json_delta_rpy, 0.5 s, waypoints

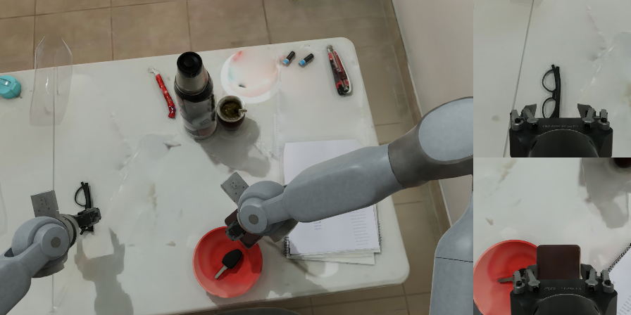R 359 -5 97, 13 9 -99, 58 -81 0, 68. L 422 389 71, 40 5 -92, 13 -99 1, 72. Camera 142 34 1182, 33 -3 -94, -9 -100 0

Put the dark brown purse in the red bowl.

{"right": {"position": {"x": -71.4, "y": 53.9, "z": -13.5}, "rotation": {"roll": 0.1, "pitch": -0.2, "yaw": -1.1}, "grip": 0.26}, "left": {"position": {"x": 0.1, "y": -0.2, "z": 0.4}, "rotation": {"roll": -0.1, "pitch": 0.0, "yaw": -0.2}, "grip": 0.71}}
